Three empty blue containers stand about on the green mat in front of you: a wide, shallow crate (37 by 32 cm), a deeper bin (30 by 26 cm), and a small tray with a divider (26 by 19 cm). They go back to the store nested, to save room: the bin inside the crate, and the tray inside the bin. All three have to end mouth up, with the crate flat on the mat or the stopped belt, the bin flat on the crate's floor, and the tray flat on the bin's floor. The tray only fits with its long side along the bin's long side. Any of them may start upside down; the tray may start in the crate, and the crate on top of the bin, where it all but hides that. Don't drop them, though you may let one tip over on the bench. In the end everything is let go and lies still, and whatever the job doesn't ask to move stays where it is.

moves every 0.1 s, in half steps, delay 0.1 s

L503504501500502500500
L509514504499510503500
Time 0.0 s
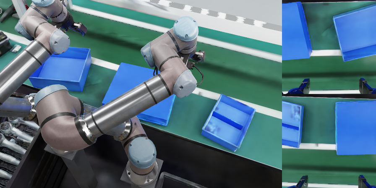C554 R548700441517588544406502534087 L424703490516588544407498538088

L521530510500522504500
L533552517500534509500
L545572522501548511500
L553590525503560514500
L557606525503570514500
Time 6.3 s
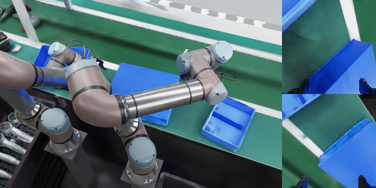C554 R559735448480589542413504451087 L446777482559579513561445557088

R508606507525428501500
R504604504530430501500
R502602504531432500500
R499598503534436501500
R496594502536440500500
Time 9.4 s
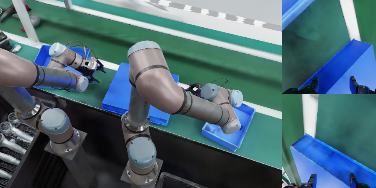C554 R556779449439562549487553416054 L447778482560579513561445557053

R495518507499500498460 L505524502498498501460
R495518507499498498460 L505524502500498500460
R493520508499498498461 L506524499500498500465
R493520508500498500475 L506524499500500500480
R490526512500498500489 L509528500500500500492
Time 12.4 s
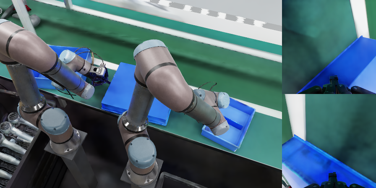C554 R547793456439562548488553416000 L455790483559579513560445558001

R493498499 L505496497
R491496500 L507494496
R491498500 L507494496
R491498500 L507494496
R491498500 L506494495
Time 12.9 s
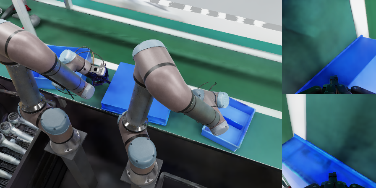C554 R547792456439563549488553416000 L455790483559580513561446558000

R491498500 L506496495
R491498500 L506496495
R491500500 L506496495
R489500501 L507496496
R489500501 L507496496
R489500501 L507496496
R489500501 L507496496
R489500501 L507496496
R489500501 L507496496
R489500501 L507496496
R491500500 L507496496
R489498501 L507496496
R488486499496500504500 L507486496497498499500
R488476499494502505500 L507474496495494498500
R487464500492504506500 L507462496492490497500
R487456500490504507500 L508454498489488496500
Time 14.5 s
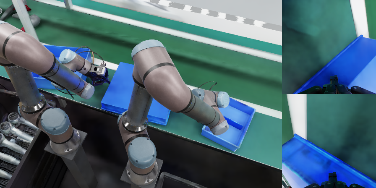C554 R547791456439563548487553416000 L455789483558580513560447560000

R485462501492504506500 L507458496491490496500
R487460500485508510500 L509456496484482495500
R487460500479512512500 L509456496477472494500
R486458498473516518500 L511454495469466491500
R486454498470520520500 L511452495463460489500
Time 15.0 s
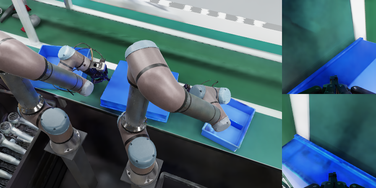C554 R546785456439564547482547413000 L455783482558580513553450569000

R487454497468520521500 L513452494460460487500
R487454497468522521500 L513452494458460483500
R489454496465522520500 L513452494455460482500
R490456498465522520500 L513454494455462482500
R490456498465522520500 L512454492456462484500
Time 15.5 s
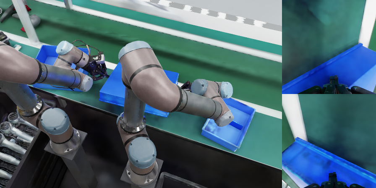C554 R546779456438565544468530410000 L455777482561579509534464587000

R492458497467522519500 L510456493456464484500
R492458497467522519500 L508456494457464486500
R489460496467522519500 L508456494457466486500
R489460496465522520500 L508458494457466486500
R490462498464524518500 L508460494458466487500
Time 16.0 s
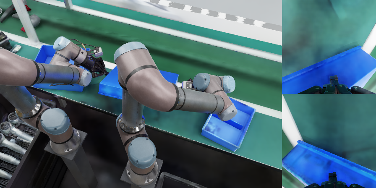C554 R546773455437567540455510411000 L455771482565576504513483598001

R490462498464524518500 L508462494458466487500
R489464496466524517500 L506464495459468489500
R489464496462526519500 L506462495456466488500
R488464495461526520500 L506462495453464490500
R489464496457528521500 L506462495451462491500
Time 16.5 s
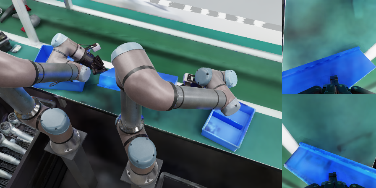C554 R547767454436568536444490418000 L456766481569573500495505600000

R489464496456530520500 L508462494449462492500
R489466496454532520500 L508464494447462493500
R490468494454532520500 L507466492447462493500
R490470494454532520500 L507470492446460495500
R490472494453532519500 L507472492447460497500
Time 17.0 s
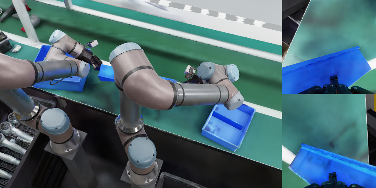C554 R546762454434569531434467433000 L456761481571570496475531592000

R490476494453532519500 L507476492449460501500
R490480494453532519500 L508478494450460503500
R488486495452532520500 L508482494450460503500
R489488496451532518500 L508484494451460504500
R489492496451532518500 L508488494451460504500
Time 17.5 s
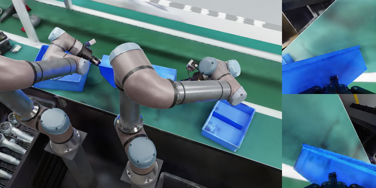C554 R546759453433570526428447456000 L456758480572569493457553573000

R489494496453532517500 L509492491451460504500
R489496496452532515500 L509494491451462504500
R488498495452532515500 L509496491449462505500
R488498495452532515500 L510496493449462505500
R488498495452532515500 L510496493450460507500
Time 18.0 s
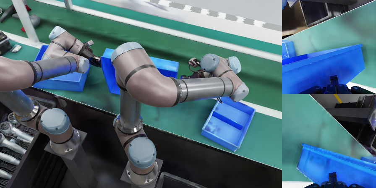C554 R546759452431570520427433483000 L456758479571569491442566547000

R488498495452532515500 L508498494450460507500
R487498497452532515500 L506498495450460507500
R487498497451532513500 L506498495450460507500
R487498497451532513500 L506498495450460507500
R487498497450532512500 L504496494451460509500
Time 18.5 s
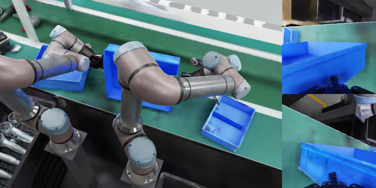C554 R546759451430570515432428513000 L456758479571570488432572515000

R489498496450532512500 L504496494451460509500
R489500496450532512500 L504498494451460509500
R491502496452532511500 L504500496451460509500
R491504496451532509500 L504504496451460509500
R492506497451532509500 L504506496452460511500
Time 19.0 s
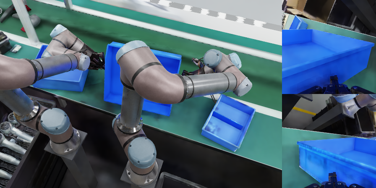C554 R546759450428569509440432543000 L456758478570570485428567482000

R492508497449532510500 L504508494453458512500
R492512497449532510500 L504510494453458514500
R492514497449532510500 L505514493454458516500
R492518497450530507500 L506518495453458519500
R494522496450530507500 L506522495453456519500
